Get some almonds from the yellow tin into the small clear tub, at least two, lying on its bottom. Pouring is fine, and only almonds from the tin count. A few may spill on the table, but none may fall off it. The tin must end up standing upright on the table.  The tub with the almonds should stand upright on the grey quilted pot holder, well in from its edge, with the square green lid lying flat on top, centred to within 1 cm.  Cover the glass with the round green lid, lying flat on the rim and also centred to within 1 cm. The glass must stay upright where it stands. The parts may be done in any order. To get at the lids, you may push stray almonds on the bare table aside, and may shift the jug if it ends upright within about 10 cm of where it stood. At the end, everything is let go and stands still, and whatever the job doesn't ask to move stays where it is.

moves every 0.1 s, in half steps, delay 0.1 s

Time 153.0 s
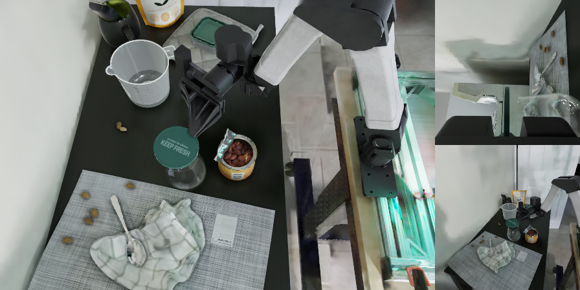C563 R486642327436503423499600505005

hold
R506508496499500497500
R511512491496500492500
R515516488495500490500
R517520487494500487500
R518520489496500488500
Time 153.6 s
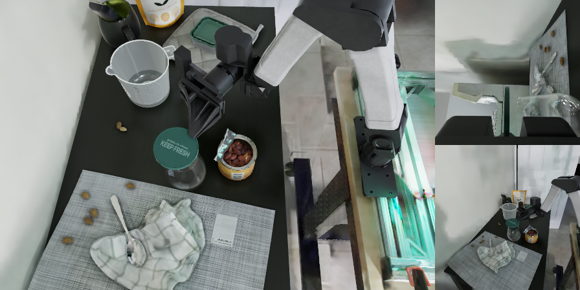C563 R486642326436503423500600504005

R515522493495500490500
R513526494496500492500
R513530494498500495500
R513524494496500492500
R513516494496500492500
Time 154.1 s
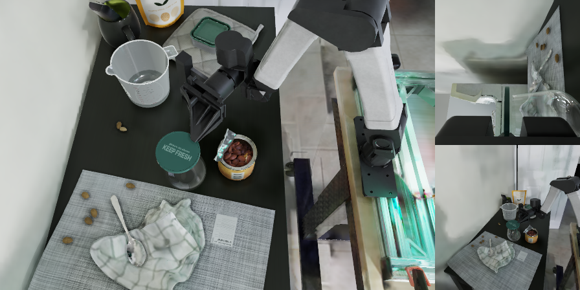C563 R487645325436503423501600503005

R513510494498500495500
R513510494
R513510494498500495500
R510508497
R505504498
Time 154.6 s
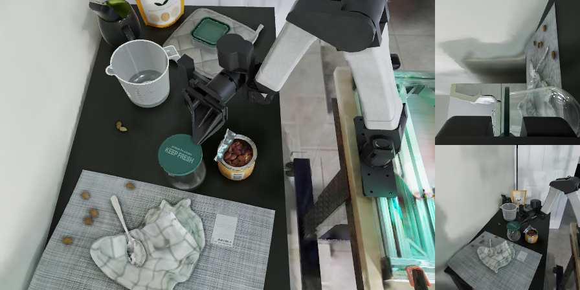C563 R488646325436504423503600503005

hold
hold
hold
hold
R500496500500500500527
